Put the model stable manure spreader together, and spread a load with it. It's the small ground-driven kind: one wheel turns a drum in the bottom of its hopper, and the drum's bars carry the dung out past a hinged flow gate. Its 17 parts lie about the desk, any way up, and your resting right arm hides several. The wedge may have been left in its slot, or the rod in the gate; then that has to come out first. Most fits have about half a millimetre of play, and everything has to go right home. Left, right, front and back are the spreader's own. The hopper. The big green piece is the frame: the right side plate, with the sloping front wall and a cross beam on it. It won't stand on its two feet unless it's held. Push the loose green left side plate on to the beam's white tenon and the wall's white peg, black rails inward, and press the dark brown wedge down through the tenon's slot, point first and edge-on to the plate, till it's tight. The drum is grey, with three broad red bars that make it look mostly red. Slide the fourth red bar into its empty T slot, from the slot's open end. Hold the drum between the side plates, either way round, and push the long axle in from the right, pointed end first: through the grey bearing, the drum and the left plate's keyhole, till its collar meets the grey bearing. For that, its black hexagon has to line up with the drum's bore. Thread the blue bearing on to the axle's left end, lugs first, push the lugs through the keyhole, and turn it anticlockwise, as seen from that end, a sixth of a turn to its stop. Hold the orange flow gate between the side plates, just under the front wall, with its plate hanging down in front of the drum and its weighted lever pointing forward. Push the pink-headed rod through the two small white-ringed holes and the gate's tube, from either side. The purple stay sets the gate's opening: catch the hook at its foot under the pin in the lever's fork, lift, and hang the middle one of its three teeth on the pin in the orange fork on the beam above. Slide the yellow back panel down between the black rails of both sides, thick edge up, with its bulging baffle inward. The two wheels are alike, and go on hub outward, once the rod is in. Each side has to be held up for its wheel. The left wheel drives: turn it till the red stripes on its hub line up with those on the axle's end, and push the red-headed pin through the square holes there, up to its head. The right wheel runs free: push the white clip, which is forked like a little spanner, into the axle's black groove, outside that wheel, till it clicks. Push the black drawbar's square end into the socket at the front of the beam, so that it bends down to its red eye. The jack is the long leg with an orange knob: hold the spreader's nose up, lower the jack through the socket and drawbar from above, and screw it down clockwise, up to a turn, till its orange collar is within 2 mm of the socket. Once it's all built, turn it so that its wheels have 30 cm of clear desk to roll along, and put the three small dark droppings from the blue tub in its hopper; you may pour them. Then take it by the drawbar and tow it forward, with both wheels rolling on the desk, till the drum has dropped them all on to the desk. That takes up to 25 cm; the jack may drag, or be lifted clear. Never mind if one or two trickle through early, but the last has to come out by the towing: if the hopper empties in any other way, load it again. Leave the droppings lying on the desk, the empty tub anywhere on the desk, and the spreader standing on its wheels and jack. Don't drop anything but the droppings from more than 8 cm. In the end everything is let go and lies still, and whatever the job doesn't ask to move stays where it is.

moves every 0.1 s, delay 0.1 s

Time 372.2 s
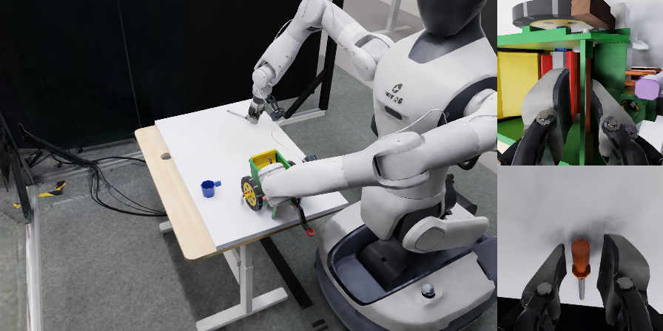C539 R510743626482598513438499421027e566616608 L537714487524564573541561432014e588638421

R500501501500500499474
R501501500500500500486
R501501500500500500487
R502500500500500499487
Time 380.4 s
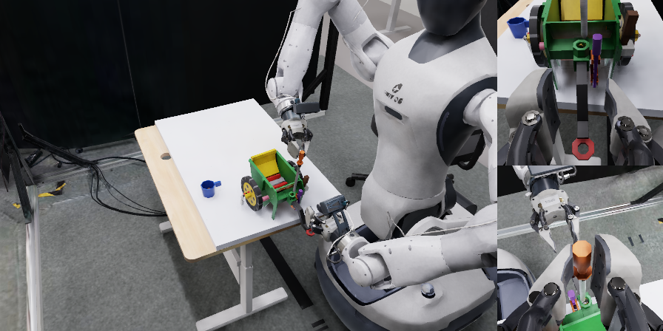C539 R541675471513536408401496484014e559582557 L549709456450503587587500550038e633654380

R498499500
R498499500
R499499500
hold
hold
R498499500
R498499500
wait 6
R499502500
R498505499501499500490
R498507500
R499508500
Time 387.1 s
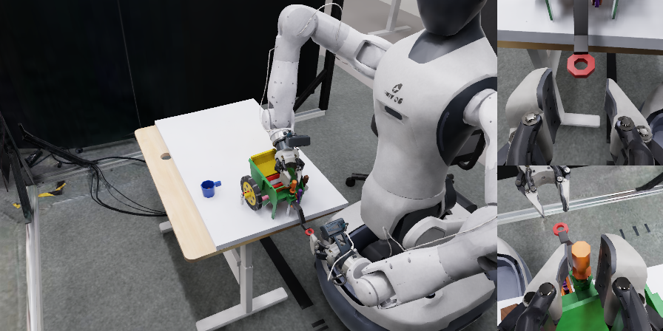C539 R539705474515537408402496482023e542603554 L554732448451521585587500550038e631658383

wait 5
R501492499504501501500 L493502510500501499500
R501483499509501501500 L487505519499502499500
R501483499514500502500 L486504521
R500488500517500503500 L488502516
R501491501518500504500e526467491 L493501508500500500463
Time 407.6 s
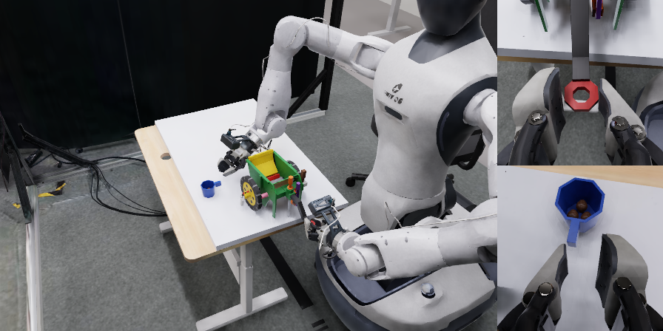C539 R479729517430553452443499582024e538618563 L549724456455537582588500548028e631650379

L506500488
L505501489
L506500489
L506501488
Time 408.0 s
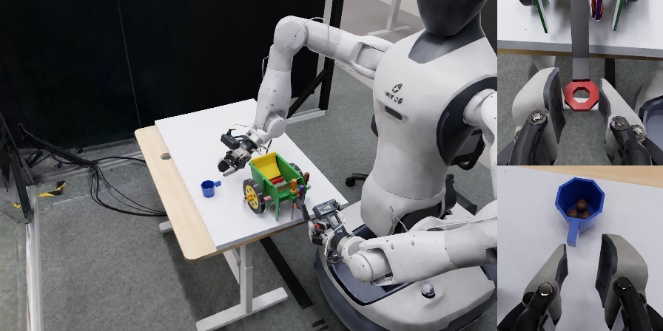C539 R479729517430553452443499582024e538618563 L552724451455536582588500548028e634648378

L503501492
L503501493
L504501492
L504501492
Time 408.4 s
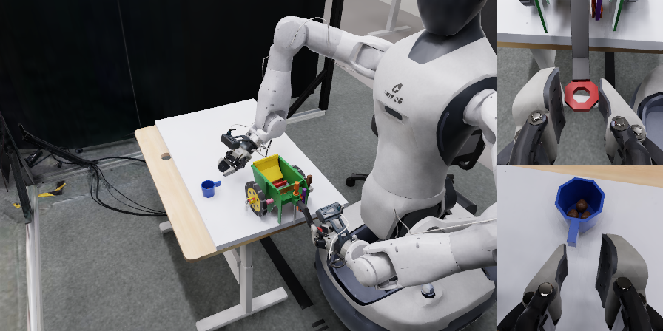C539 R479729517430553452443499582024e538618563 L553724448455536582588500548028e635648377

L504501492
L504501492
L503501493
L501501496
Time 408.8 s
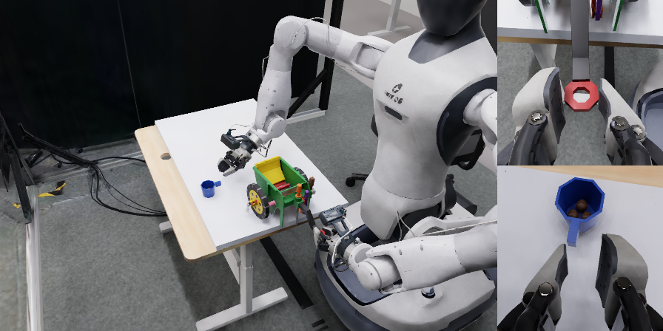C539 R479729517430553452443499582024e538618563 L554724446455536582588500548028e636647376

L500501497
L500501498
L500501498
L500501498
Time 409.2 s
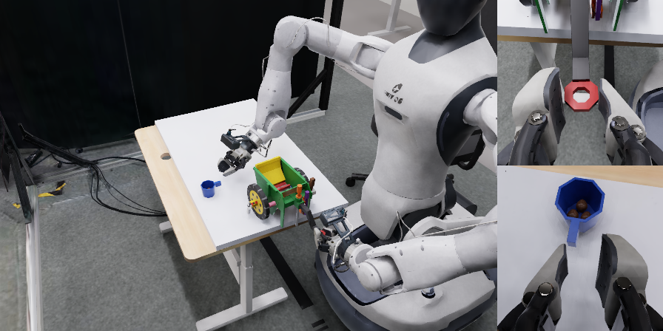C539 R479729517430553452443499582024e538618563 L555724446455536582588500548028e637647376

L500501498
L500501498
L500501498
hold
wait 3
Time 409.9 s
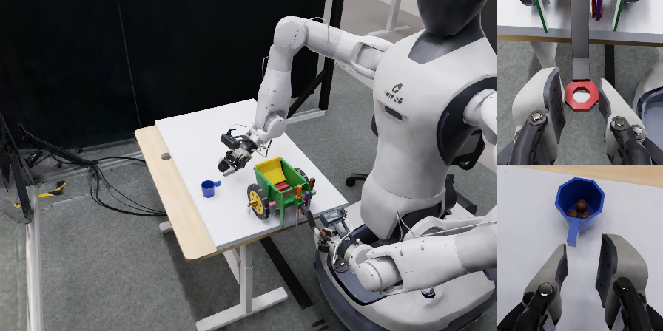C539 R479729517430553452443499582024e538618563 L555724445455536582588500548028e637647376

R500503498500501500476
R500505497500502500476
R501504496500501499488
R501504495
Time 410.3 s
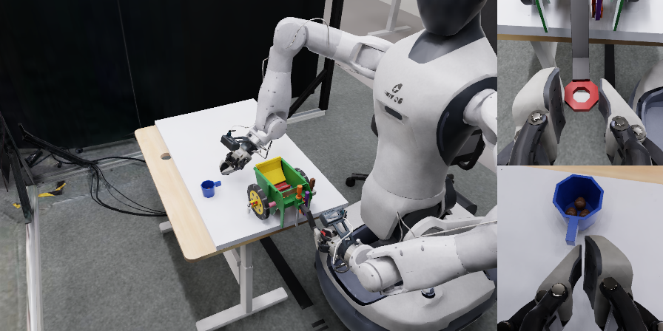C539 R479730517429553454445499583000e537619563 L555724445455536582588500548028e637647376

R500505495500501500500
R500504495
R501502496
R500500497
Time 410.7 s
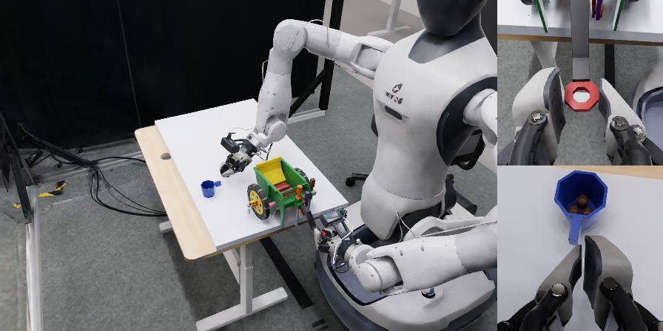C539 R479732516429554455446499584000e537621562 L555724445455537582588500548028e637647376

R500500498
R500500498
R500500498
R500499498
R500499498
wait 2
R497504496500500499500
R496508493
R497508494500501499500
R498507496
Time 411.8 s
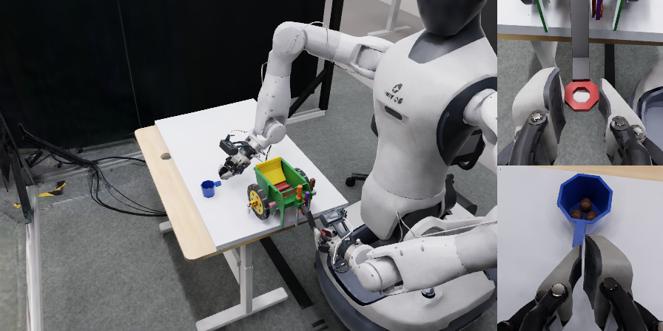C539 R478733514429554455446499584000e537622561 L555724445455537582588500548028e637647376

R497506496
R496506496
R498504497
R498504498
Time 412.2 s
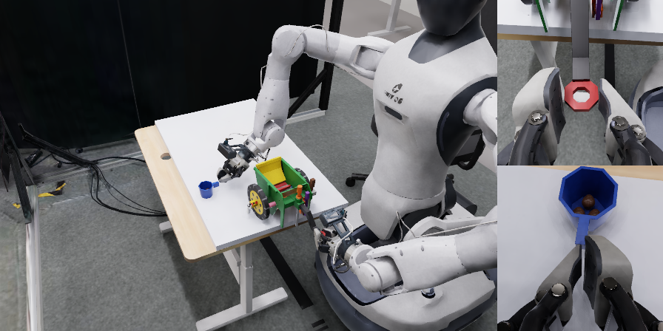C539 R477735513429554456447499585000e536624559 L555724445455537582588500548028e637647376

R497504497
R496505497
R497503498
R499502499
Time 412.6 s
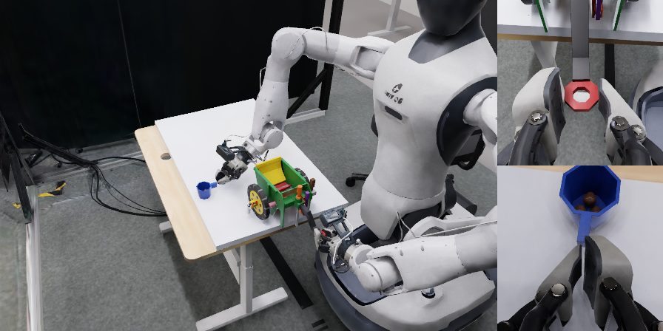C539 R475736512429554456447499585000e536626558 L555724445455537582588500548028e637647376

hold
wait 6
R501500500500500500523
R500500500500500500523
R500500500500500500517
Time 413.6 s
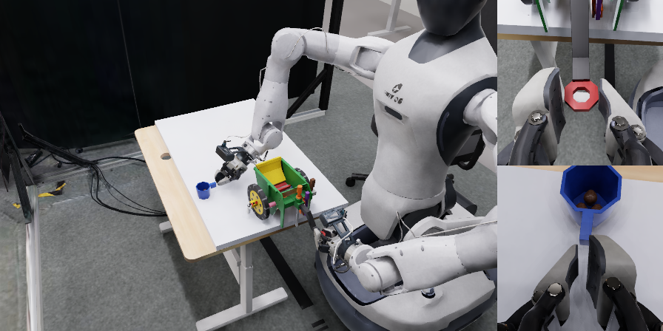C539 R475737511429554456447499585013e536626558 L555724445455537582588500548028e637647376

hold
hold
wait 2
R497500499500501500500
R495500498
